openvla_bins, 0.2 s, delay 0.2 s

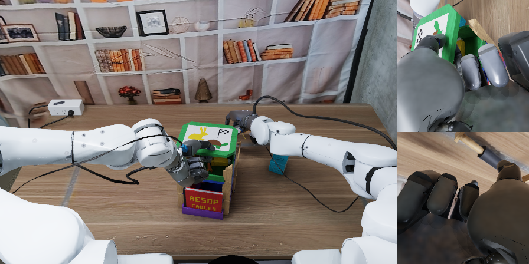R 112 6 1264, -22 62 75, -18 73 -66, 44, tips -64 -137 233, -62 -192 232, -28 -136 138, -7 -141 132, 7 -152 120. L 40 53 938, 88 -23 41, -4 83 55, 7, tips -58 159 216, -59 175 217, -32 148 126, -15 158 120, 5 162 111. Camera 963, -1 -73 -68

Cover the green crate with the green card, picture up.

128 128 128 128 128 128 123 128 128 128 128 128 128 128 128 128 128 128 128 128 128 128 129 132 131 128 128 128 0 128 128 128 128 128 128 128 128 128 128 128 128 128 128 128
